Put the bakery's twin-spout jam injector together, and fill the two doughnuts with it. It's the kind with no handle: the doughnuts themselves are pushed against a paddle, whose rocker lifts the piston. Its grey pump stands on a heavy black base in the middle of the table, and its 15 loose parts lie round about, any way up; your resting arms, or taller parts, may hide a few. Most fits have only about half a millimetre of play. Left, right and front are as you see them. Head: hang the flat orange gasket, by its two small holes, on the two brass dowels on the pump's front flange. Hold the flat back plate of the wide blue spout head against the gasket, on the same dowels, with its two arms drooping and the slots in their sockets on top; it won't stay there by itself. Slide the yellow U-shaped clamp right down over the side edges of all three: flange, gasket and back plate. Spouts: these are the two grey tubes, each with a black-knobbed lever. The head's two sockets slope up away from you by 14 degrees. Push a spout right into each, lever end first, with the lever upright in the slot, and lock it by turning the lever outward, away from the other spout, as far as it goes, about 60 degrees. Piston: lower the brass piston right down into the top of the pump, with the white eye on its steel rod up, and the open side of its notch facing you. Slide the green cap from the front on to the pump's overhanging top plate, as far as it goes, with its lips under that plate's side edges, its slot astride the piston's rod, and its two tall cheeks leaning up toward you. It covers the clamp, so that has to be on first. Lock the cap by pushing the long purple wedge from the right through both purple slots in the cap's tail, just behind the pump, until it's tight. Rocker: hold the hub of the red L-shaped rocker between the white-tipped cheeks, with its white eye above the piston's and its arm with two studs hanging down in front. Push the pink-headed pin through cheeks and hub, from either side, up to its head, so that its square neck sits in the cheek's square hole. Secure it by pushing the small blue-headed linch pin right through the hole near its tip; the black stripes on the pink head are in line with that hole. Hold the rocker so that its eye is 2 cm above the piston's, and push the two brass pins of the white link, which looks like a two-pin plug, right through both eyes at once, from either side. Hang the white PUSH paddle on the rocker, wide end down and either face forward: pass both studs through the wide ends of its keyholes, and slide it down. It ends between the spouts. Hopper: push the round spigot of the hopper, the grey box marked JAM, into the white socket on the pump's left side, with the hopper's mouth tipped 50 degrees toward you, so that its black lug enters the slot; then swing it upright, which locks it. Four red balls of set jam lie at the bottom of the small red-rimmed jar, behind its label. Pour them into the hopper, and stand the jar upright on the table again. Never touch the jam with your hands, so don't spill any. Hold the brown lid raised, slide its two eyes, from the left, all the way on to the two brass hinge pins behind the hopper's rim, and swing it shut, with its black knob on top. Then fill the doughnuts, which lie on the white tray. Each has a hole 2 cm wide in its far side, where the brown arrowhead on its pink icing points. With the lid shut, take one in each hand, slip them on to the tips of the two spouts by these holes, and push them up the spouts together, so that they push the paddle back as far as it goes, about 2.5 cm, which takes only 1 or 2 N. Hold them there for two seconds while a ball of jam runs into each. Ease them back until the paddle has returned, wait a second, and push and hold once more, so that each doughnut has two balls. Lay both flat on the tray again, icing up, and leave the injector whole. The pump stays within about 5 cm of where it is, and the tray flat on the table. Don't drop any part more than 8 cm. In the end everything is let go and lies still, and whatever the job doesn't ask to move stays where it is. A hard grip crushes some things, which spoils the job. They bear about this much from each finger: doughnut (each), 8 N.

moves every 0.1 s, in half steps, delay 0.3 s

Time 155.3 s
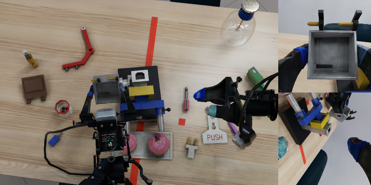C571 R529676300411545507456411509090e571632249 L473685318488489599599502512061e450663228

L499498508
L501500508
L501498506
L500498502
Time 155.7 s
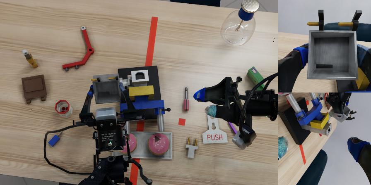C571 R529676300411545507456411509090e571632249 L473685319488490599599502512061e450663228

L500498500
L500496498
L500500498
L502502500
L500504502
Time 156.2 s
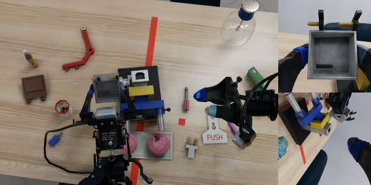C571 R529676300411545507456411509090e571632249 L473685319488490599599502512061e450663229

L501504506
L499502506
L499500508
L500500504
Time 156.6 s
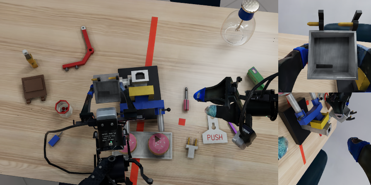C571 R529676300411545507456411509090e571632249 L473684319488489599599503512061e450663229

L494502499
L486502498
L486500498
L486500498
